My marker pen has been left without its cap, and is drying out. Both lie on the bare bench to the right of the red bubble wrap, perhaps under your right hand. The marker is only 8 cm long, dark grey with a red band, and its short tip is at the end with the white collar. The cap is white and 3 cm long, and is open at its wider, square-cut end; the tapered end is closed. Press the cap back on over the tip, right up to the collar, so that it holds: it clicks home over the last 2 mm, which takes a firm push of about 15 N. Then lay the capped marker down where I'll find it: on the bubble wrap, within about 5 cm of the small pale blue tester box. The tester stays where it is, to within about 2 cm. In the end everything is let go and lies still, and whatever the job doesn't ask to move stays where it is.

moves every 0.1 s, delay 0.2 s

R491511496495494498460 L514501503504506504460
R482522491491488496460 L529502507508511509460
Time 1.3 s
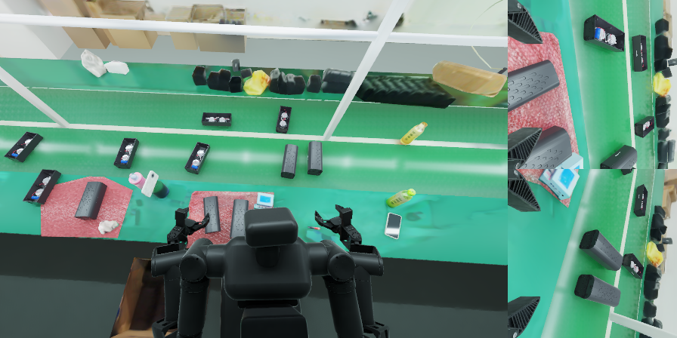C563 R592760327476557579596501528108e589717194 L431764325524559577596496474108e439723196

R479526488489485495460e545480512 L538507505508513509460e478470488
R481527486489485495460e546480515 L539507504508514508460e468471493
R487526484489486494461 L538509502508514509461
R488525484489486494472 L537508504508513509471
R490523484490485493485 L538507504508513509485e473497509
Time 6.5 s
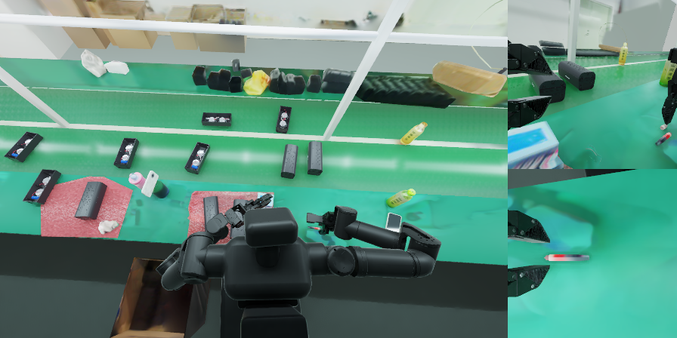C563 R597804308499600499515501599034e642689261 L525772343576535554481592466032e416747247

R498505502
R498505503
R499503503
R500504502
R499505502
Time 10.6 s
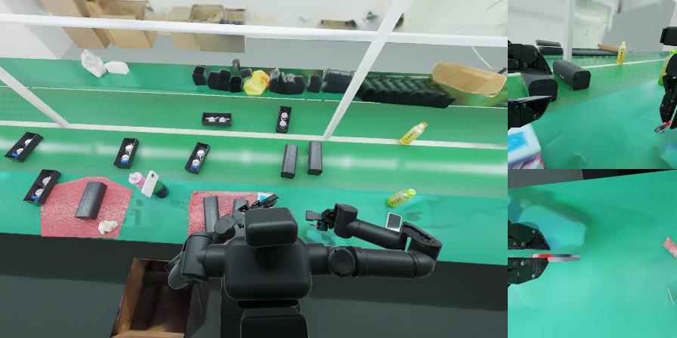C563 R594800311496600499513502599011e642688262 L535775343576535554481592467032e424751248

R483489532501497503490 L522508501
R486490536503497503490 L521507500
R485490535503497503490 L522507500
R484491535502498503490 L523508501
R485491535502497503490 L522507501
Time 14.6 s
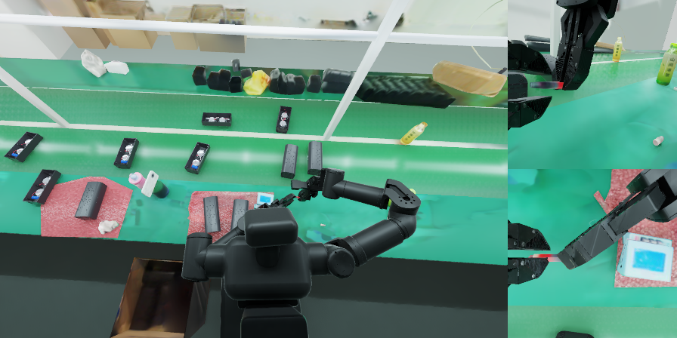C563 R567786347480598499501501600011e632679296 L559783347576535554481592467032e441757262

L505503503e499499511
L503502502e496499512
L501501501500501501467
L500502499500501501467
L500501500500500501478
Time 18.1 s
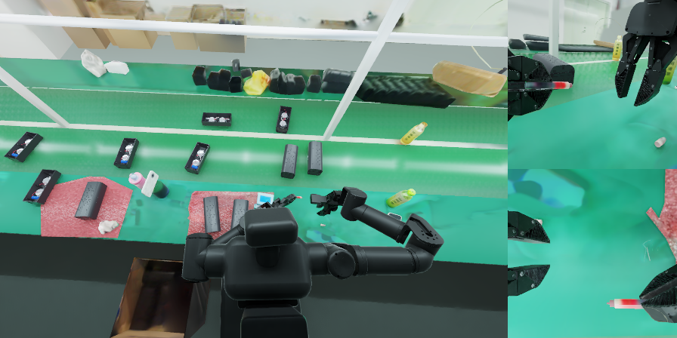C563 R595793331486599501505499600032e642687265 L561784349576536554480592466011e442756265

R511512479499502497500
R510510482499503497500
R510509484500502497500
R509509485500502497500
R508507488499502497500
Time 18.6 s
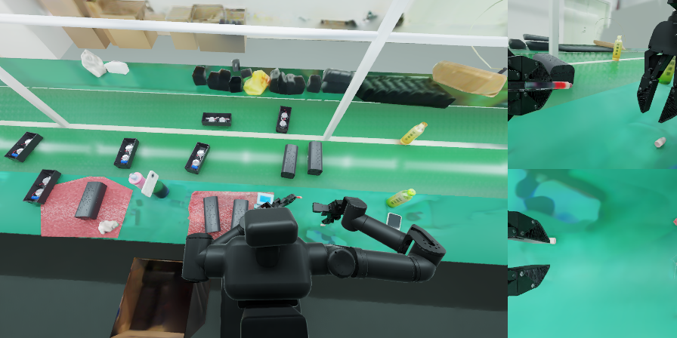C563 R603799320494600500510500599032e642689257 L561784349576536554480592466011e442756265

R506505490
R504505492500501499500
R503504492500502499500
R503503494
R503503495500501499500
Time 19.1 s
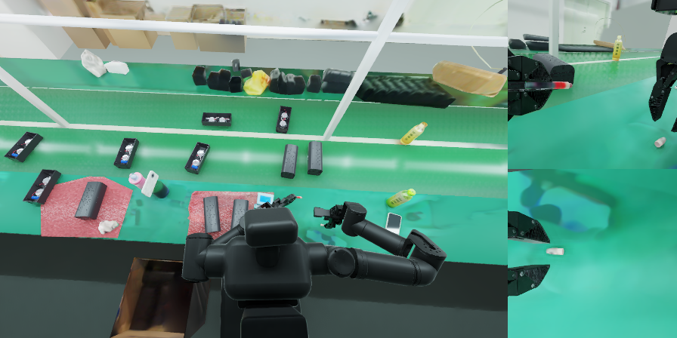C563 R606802315498600500513501599032e642690254 L561784349576536554480592466011e442756265

R503503495
R503503495500500498500
R502502496
R499501498
hold
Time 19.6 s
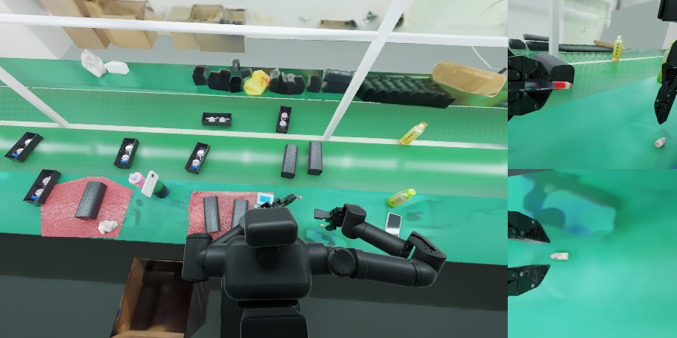C563 R608803313500600500515500599032e642690253 L561784349576536554480592466011e442756265

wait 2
R498503500
R498505500
R498505501
R498504502
R498504502
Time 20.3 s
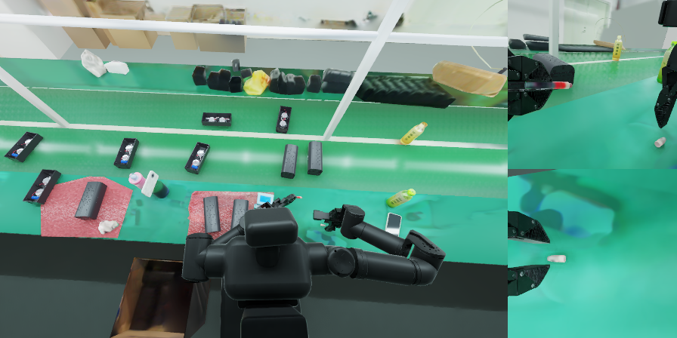C563 R607805312500600499514501599032e642690254 L561784349576536554480592466011e442756265

R498504502
R499505503
R499505502
R499504502
R499505502
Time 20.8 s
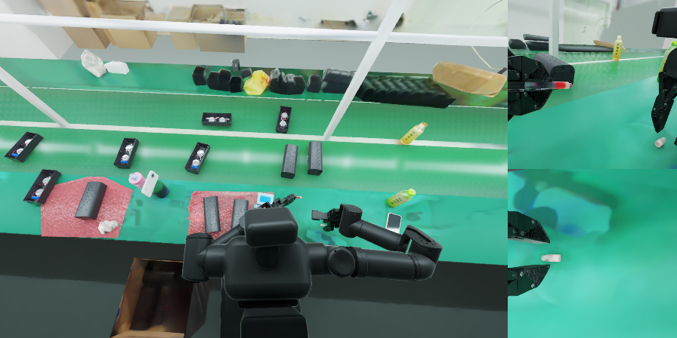C563 R606807313500600500514500599032e642689259 L561784349576536554480592466011e442756265

R499505502
R499505502
R500505502
R501505502
R500505501
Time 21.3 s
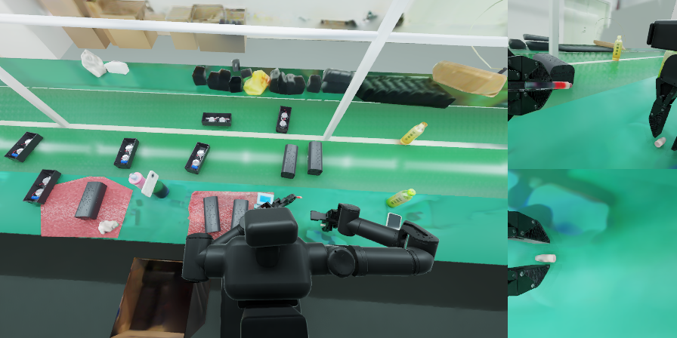C563 R605810313500600499514501599032e642689263 L561784349576536554480592466011e442756265

R500504501
R500503500
R500503499
R500503499
hold
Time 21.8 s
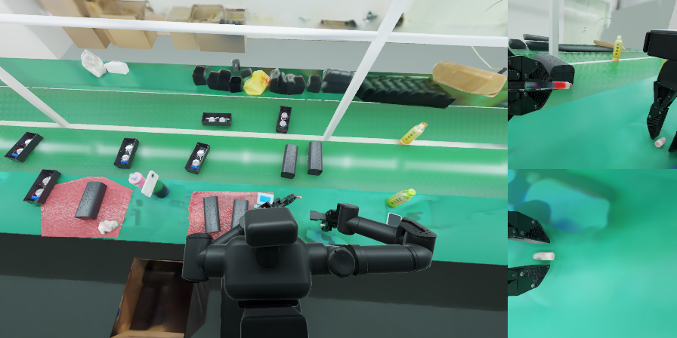C563 R605812313500600500514500599032e642688266 L561784349576536554480592466011e442756265

hold
hold
hold
R500500500500500500468
R500500500500500500468
R500500500500500500479
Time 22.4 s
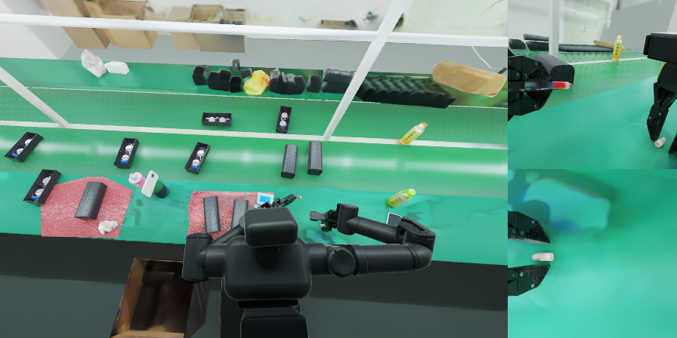C563 R605812313500600500514500599027e642688266 L561784349576536554480592466011e442756265

R500500500500500500491
R500500500500500500491
R500500500500500500491
R498479504500498503491
R497458508500496506491
R490458525502497508491
R486467540503497508491
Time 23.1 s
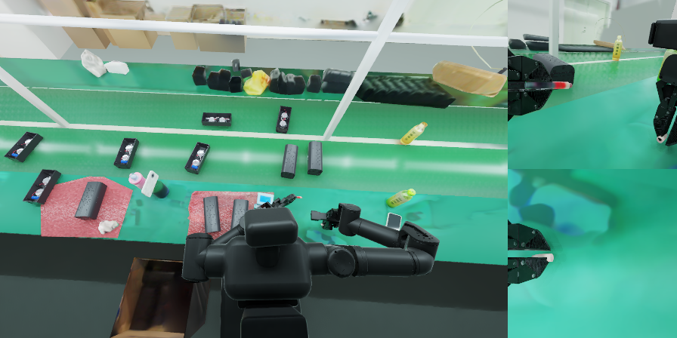C563 R605807313498600498511502599010e642689262 L561784349576536554480592466011e442756265

R486477543502496506491
R488485540501497504491
R489490536501497504491
R488490537502497503491
R488490535501498503491
